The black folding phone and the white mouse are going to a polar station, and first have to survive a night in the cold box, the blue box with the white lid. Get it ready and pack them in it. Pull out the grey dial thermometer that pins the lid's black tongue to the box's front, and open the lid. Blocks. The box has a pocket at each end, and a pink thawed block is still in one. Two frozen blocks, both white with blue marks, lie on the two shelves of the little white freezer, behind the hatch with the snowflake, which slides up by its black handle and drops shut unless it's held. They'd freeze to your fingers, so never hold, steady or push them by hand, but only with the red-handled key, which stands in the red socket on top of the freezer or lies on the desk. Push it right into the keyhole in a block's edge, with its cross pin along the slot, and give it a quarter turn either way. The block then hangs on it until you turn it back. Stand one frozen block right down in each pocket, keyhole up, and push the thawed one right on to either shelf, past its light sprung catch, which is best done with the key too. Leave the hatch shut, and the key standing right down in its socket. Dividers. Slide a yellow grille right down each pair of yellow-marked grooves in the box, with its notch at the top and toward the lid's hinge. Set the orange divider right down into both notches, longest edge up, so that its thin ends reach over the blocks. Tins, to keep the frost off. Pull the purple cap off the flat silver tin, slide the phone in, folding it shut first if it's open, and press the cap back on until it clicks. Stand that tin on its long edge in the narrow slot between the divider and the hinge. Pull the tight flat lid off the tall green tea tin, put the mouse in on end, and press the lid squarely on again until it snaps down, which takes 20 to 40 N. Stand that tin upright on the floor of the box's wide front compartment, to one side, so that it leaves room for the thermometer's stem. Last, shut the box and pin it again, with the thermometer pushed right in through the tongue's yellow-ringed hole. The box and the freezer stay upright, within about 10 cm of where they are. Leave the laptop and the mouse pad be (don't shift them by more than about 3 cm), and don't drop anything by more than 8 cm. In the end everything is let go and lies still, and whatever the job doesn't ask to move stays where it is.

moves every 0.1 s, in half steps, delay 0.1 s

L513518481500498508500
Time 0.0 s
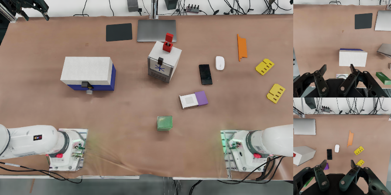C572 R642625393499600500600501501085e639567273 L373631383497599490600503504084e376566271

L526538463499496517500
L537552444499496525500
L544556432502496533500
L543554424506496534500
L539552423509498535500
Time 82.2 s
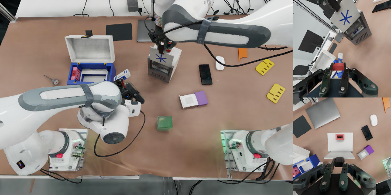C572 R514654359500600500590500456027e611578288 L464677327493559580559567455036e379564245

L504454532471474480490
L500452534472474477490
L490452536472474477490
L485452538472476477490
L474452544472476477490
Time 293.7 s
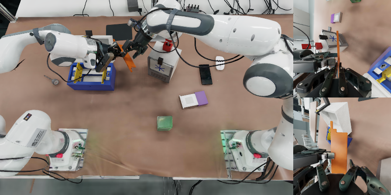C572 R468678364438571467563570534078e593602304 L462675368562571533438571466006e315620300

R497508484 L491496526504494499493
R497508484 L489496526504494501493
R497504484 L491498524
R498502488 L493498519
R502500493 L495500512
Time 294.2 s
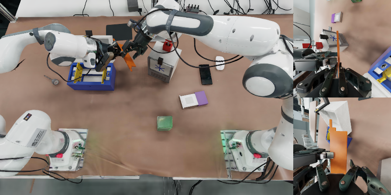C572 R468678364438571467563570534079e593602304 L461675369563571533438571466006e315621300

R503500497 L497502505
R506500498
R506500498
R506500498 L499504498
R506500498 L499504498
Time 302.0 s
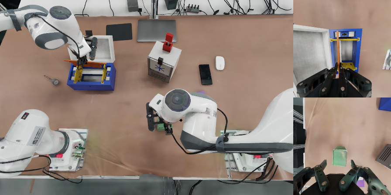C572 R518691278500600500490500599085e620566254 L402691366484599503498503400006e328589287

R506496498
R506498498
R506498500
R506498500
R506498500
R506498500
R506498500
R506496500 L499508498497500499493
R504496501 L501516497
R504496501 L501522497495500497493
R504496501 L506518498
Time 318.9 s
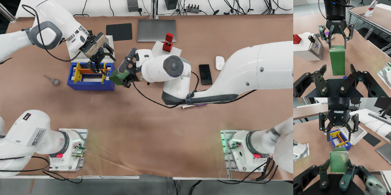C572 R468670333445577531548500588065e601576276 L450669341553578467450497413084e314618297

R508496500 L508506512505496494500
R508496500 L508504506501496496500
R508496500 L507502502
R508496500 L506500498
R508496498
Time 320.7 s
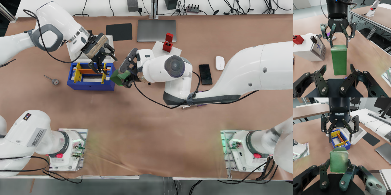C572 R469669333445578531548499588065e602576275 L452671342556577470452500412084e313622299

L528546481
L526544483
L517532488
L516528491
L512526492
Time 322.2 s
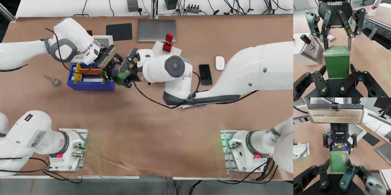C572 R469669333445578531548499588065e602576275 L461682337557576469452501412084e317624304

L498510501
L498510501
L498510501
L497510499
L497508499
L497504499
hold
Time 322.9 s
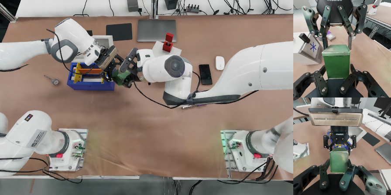C572 R469669333445578531548499588065e602576275 L461684337556577470452500412084e317623304

hold
L500498500500500500460
L502498499499500498460
L502498499499500498460
L500498500499500498460
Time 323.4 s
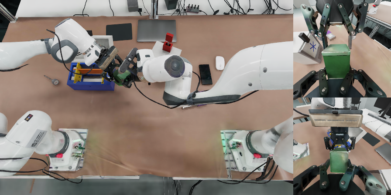C572 R469669333445578531548499588065e602576275 L461684337555578470452500412065e317622304

L500498500500500500460
L500498500500500500460
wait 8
R509488495
R518474490
R529460485
R538448480
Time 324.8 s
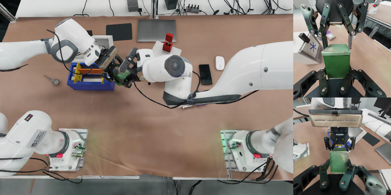C572 R469669333445578531548500587065e603575275 L461684336556578470452501412065e317622304

R547440475 L498504501
R552432471 L492510502
R545440476 L485516507
R536450481 L476522512
R533468484 L474522512
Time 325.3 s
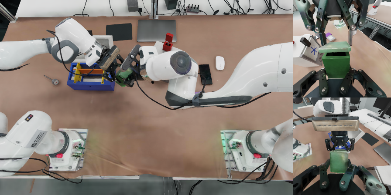C572 R472661331445578530549501587065e608572272 L463682335556577470452501412065e318622304

R527494487 L486508510
R522512491 L497494505
R517518495 L506490500
R513512496 L508490498
R508504498 L508490498
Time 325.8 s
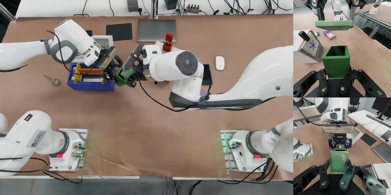C572 R475659329445578531549500587065e611570269 L460685337555578470453500412065e317622303

R504496499 L508492498
R500494500 L506496498
R498494501 L506498498
R498496501
hold
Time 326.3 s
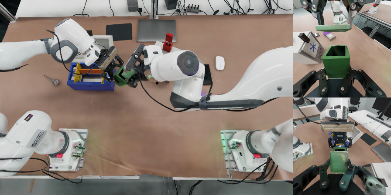C572 R476659329445578531548499587065e612570269 L461684336555578470452501412065e317622304

hold
hold
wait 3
R521504479499500496490
R541506458498500492490
R556506445496500489490
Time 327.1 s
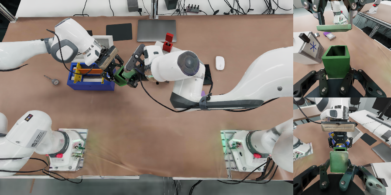C572 R477659328445578530548500588065e612569268 L461684337555578470452501412065e317622304

R567518438496502487490
R573530438497504482490
R575542437497504482490
R555534454496506487490
R552540457494508487490
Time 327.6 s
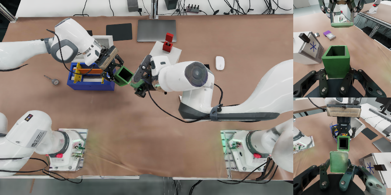C572 R487664318451583528547498588065e618567262 L461684337555578470452501412065e317622304

R552546459494510487490
R555556454493512485490
R543542462494510487490
R541544464496510487490
R544548466496512487490
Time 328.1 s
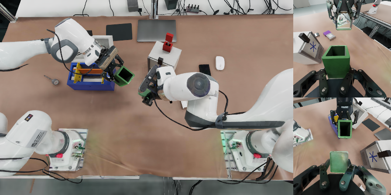C572 R496675310459587526550498587065e620566259 L461684337555578470452501412065e317622304

R549560462493514485490
R537544472496510489490
R537548470496512487490
R538552467495512485490
R541562462493514483490
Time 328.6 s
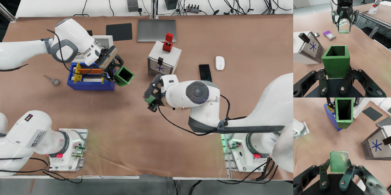C572 R504685304467592523555499584065e620566259 L461684337555578470452500412065e317622304

R528548468496512487490
R527552465494512487490
R527558460491514486490
R531570453488516483490
R520556462491512486490
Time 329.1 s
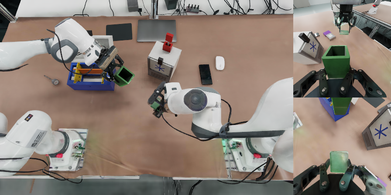C572 R512694298476595520560499580065e619566258 L461684337555578470452500412065e317622304

R519560459490512486490
R519564454487514485490
R527572444485516484490
R517558453488512487490
R517562453488512487490
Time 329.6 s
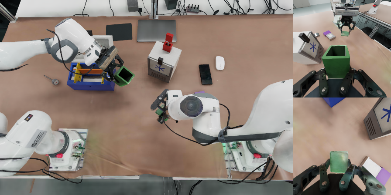C572 R519705290486598514565498576065e617567260 L461684337555578470452500412065e317622304

R521566452486512488490
R527576446483512486490
R517562455486510488490
R514568458488510489490
R511570461489508491490
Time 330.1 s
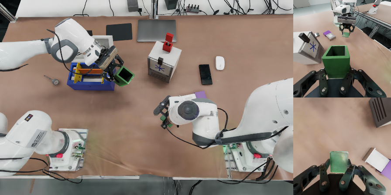C572 R526715283494600508568499573065e612569263 L461684337555578470452500412065e317622304

R513574460489508491490
R507564469492506494490
R497560478494506495490
R490556488
R488552495
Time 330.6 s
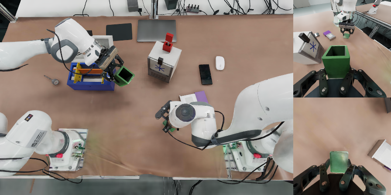C572 R530725278499600501571500571065e607571267 L461684337555578470452500412065e317622304

R485550498
R481544500
R479540500
R479532500
R479530500
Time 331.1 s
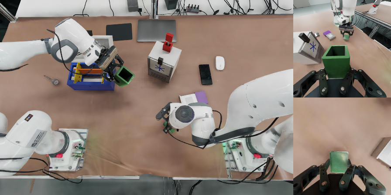C572 R531730277499600501571500570065e603574270 L461684337555578470452500412065e317622304

R479532500
R480534502
R480532502
R480528502
R480522502
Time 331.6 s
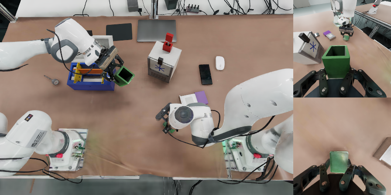C572 R531733277499600501571500570065e601575271 L461684337555578470452500412065e317622304

R480518502
R482516502
R484516501
R489514499
R494508500
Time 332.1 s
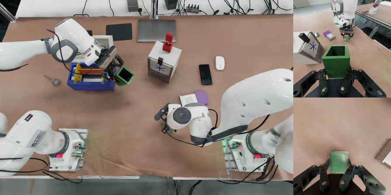C572 R529734277499600502571499570065e599577272 L461684337555578470452500412065e317622304

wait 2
R504500499
R504500499
R504500499
R504500499
R504500499
R504500499
R504500499
R504500499
R504500499500500500521
R504500499500500500521
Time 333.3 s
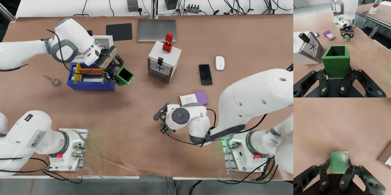C572 R528735277499600502571500570065e597578273 L461684337555578470452500412065e317622304

R504500499500500500521
R504500499500500500514
hold
R499496503
R497494503
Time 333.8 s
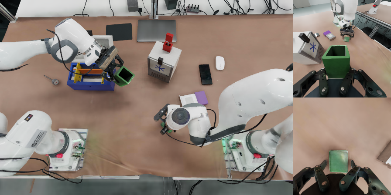C572 R528736277499600501571499570085e597578273 L461684336555578470452500412065e317622304

R497494503
R497494503
R497494503
R499494503
R499494503
R499496503
R499496503
R501496502
R501496502
R501496502
R501496502
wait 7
R504478499
R504458499
R525436520501504502500
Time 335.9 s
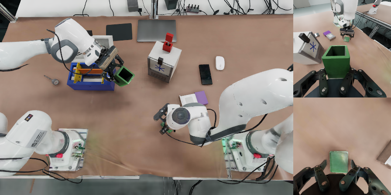C572 R528735278498600502571500570085e599577272 L461684336555578470452500412065e317622304

R548420540499510504500
R568428556502514506500
R578440564502516506500
R578454562502516506500
R553470536499510504500
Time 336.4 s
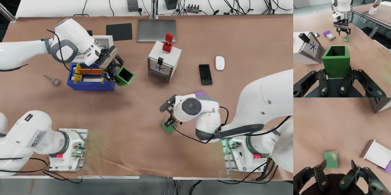C572 R536724288496600504577500564085e610570268 L461684336555578470452500412065e317622304

R545474536500510506500
R543476539500512506500
R549472552502514508500
R538478541502510508500
R542476548504512507500
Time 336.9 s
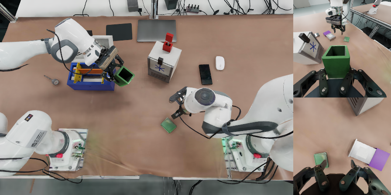C572 R545720296495600506581501558085e618567263 L461684336555578470452500412065e317622304

R546474553504512505500
R553472563504514505500
R540476548504510505500
R543476550506512505500
R546476553506514505500
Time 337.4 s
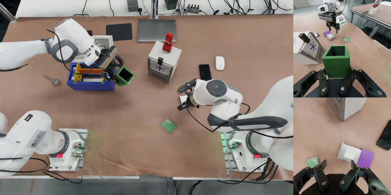C572 R555716307494599510587500550085e624565259 L461684336555578470452500412065e317622304

R553476563508516504500
R541480550507512502500
R546482553509510501500
R549482558511510501500
R559480568511514501500
